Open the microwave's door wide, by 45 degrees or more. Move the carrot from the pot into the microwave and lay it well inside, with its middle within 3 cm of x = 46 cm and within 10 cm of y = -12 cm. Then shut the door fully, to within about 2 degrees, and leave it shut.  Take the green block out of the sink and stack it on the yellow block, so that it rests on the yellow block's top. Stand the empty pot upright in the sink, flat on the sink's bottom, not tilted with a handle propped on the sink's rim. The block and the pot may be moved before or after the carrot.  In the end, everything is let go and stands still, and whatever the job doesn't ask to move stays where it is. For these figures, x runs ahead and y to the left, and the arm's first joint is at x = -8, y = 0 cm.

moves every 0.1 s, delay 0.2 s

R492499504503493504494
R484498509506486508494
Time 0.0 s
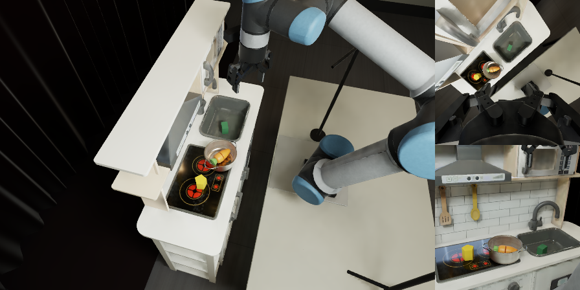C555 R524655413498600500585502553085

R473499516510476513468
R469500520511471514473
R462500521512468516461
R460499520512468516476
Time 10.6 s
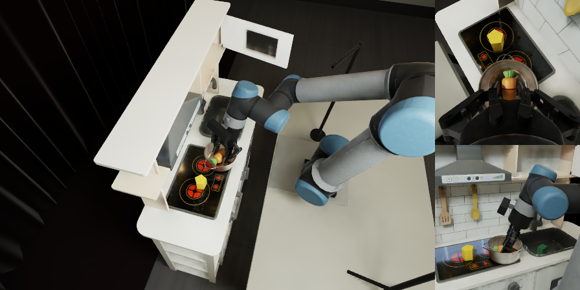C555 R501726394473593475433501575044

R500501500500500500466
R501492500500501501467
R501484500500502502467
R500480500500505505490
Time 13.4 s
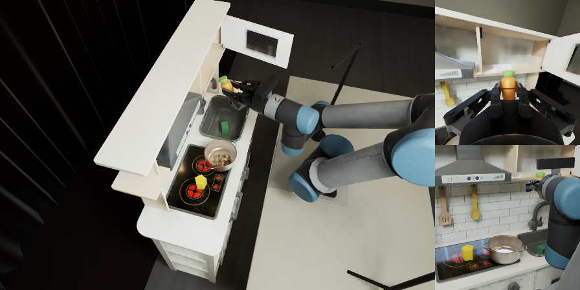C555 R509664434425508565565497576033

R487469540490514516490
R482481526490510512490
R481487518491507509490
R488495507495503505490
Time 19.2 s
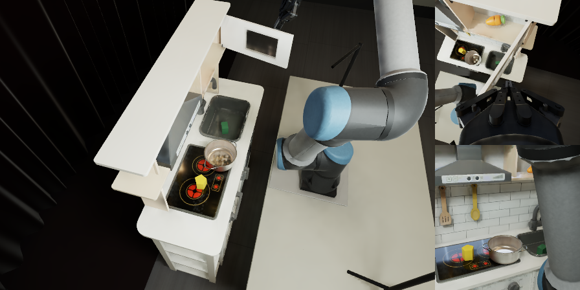C555 R549638467465594500500500600001

R480501464500505501499
R472501459500506501499
R468501459500506501499
R461501462500506502499
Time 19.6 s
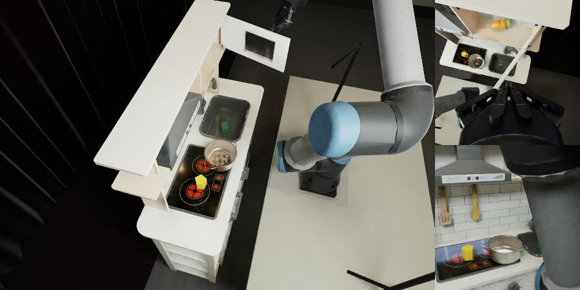C555 R543638455464593501506501600001

R458502465500506503499
R455502471501507504499
R453503474501507505499
R450503480501507507499
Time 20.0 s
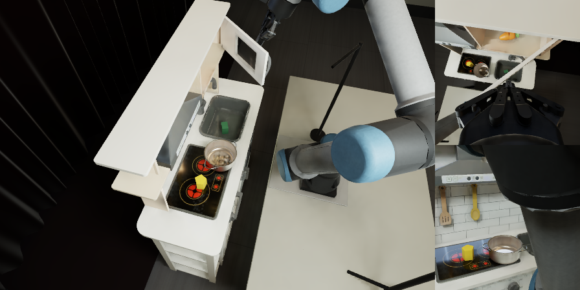C555 R528638443462592505513501599001

R449504484501506509499
R451504491502506512499
R455504495503505514499
R463504499503504515499
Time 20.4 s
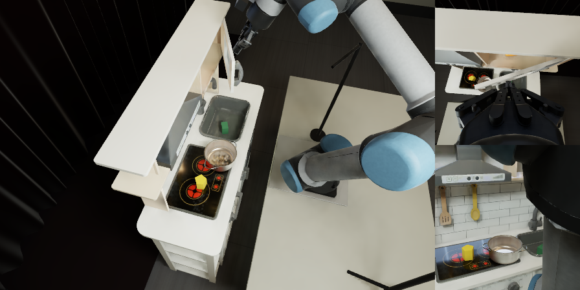C555 R510639437453587510521500598001

R469504500504503514499
R479504502503503512499
R484503501502502509499
R493501500500501505499
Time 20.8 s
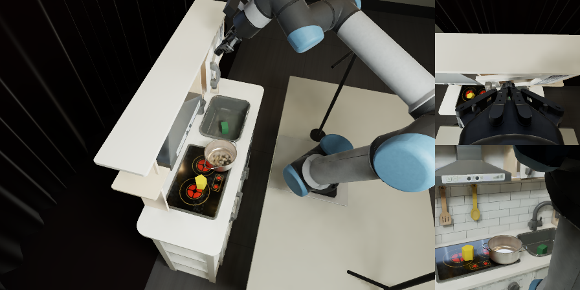C555 R498640437438577517526500597001

R497500499
hold
hold
hold
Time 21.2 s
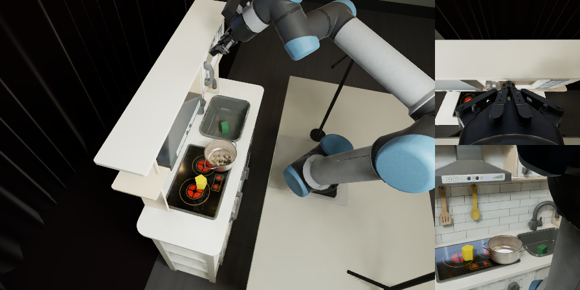C555 R496640437435574518527501596001

R506504499499507499499
R512508498498513497499
R517524498497522496499
R518537499496526495499
R518558498495531495499
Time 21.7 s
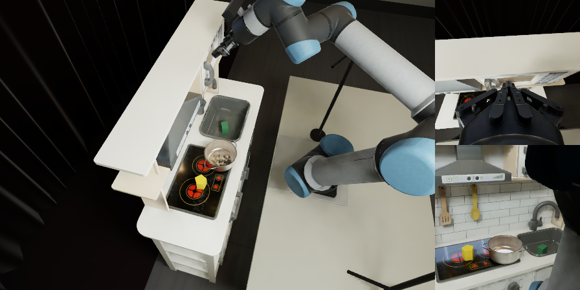C555 R499643437440576524540502592001

R517568497495531495499
R515574495495529496514
R513572496495525497512
R510566497495521497523
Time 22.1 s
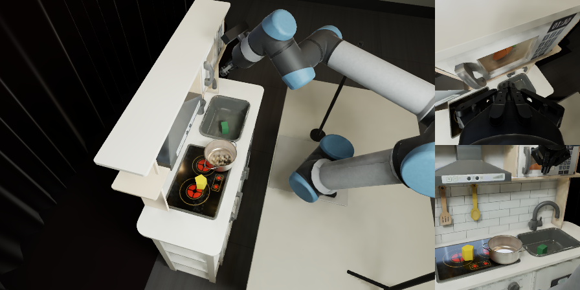C555 R506666436458582539571503570001

R508563498496519498513
R506562501495518498524
R504566503495518499515
R500570508494518498524
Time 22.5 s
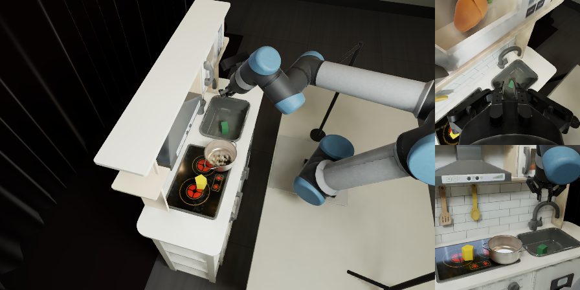C555 R509690435470585544587505549025

R498572510493519498513
R496566513492518496511
R495558513492517495500
R496543511493514494500
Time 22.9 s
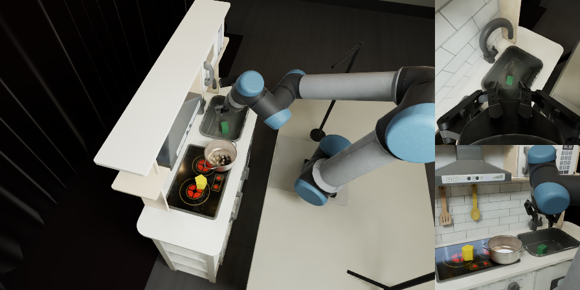C555 R509715439483589541596506527049

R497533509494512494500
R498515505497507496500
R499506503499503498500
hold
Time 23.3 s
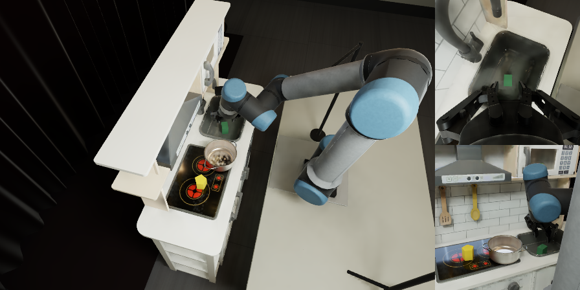C555 R508729442495593535599500512049

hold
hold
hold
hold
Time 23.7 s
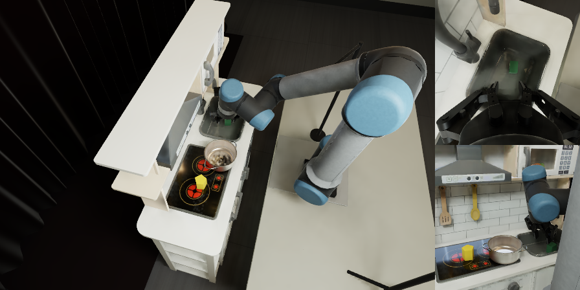C555 R508728442496593536599500512049

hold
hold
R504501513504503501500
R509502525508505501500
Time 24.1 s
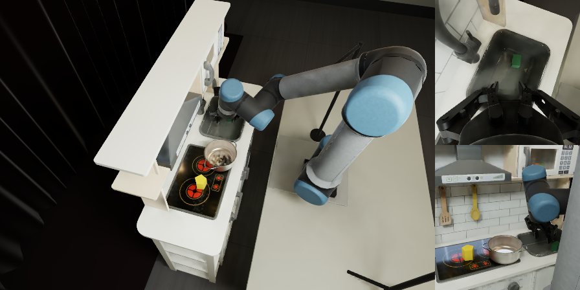C555 R508728442495593536599500512049

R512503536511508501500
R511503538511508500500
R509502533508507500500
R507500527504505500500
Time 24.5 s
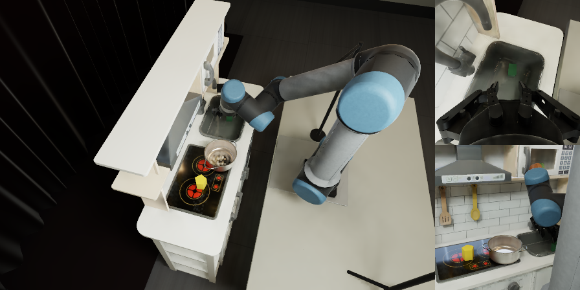C555 R511728453497588547600501504049

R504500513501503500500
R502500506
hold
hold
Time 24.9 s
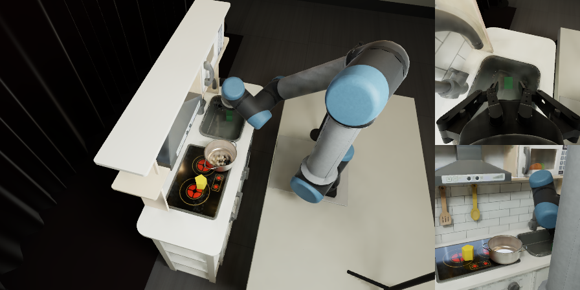C555 R513728459500586550600501499049

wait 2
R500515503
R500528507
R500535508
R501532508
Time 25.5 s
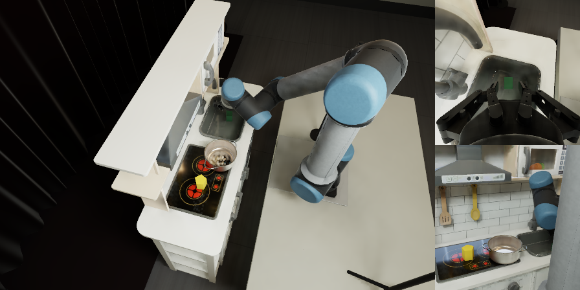C555 R513732460500586550600501499049

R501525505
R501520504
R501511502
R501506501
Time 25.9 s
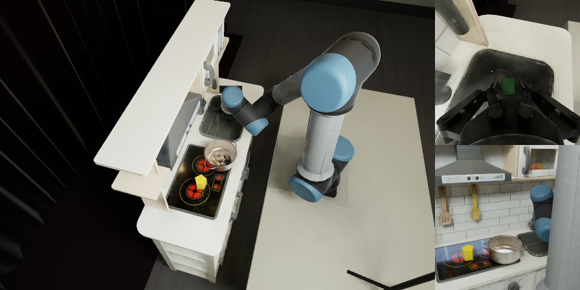C555 R513742463500586550600501499049

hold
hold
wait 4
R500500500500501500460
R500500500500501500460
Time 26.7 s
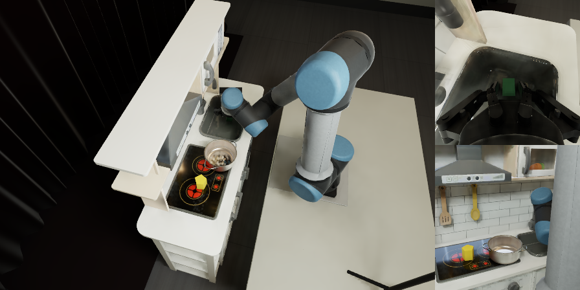C555 R513743463500587550600501499049

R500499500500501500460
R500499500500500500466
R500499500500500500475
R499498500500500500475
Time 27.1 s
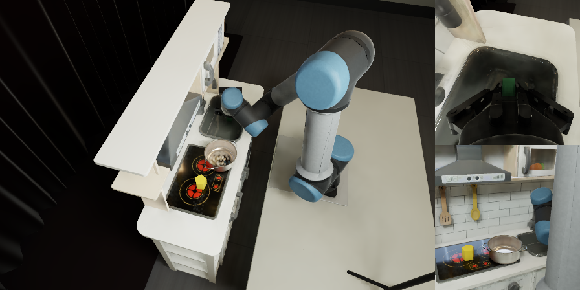C555 R513743463500587550600500499025

R499488500501499499475
R499478500
R497474494504492497490
R495477489506486495490
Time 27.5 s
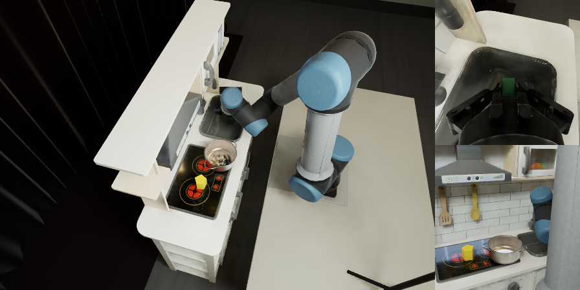C555 R513740463501586550600499499025

R491478475507479494490
R489475467505477495490
R486469453503473497490
R485465448501470498490
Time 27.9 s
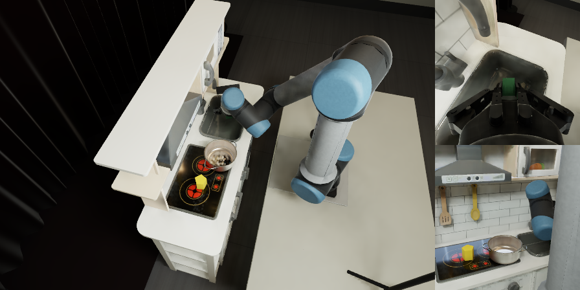C555 R510732456495583556598493521025

R486463443499468500490
R487462444498468500490
R488464445497468500490
R489465447497468500490
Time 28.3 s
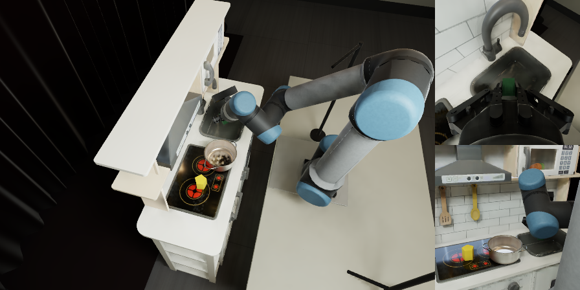C555 R505719437475583549583492556025

R488471448496468500490
R488475448496468500490
R486485448496469500490
R486491449496470500490
